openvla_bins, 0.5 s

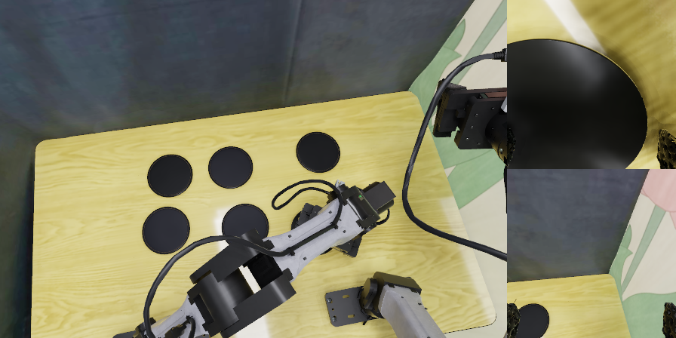R 296 -107 447, 7 -66 75, 99 -3 -12, 93. L 162 154 803, -2 34 94, 91 41 -12, 93. Camera 824, 0 -34 -94

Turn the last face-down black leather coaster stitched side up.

128 128 128 128 128 128 253 122 127 131 127 126 129 207
